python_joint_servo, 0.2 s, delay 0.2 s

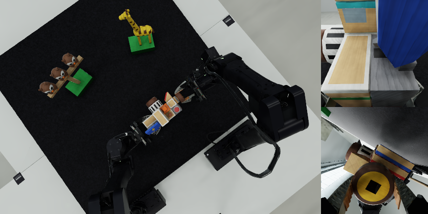R joints -9 108 64 -58 -67 43, 314 -168 141, 9 92 -37, -85 -13 -51, 51. L joints -20 114 32 65 63 16, 287 -7 103, 8 -99 -14, -100 -8 -1, 62. Camera 294 -49 833, 5 -3 -100, -57 -82 0
right.servo_j([-0.163, 1.881, 1.116, -1.014, -1.172, 0.746])
right.gripper.move(0.051)
left.servo_j([-0.357, 1.984, 0.567, 1.129, 1.097, 0.279])
left.gripper.move(0.062)

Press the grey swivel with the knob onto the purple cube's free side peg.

right.servo_j([-0.160, 1.877, 1.118, -1.009, -1.164, 0.763])
right.gripper.move(0.072)
left.servo_j([-0.357, 1.988, 0.569, 1.129, 1.098, 0.279])
left.gripper.move(0.041)
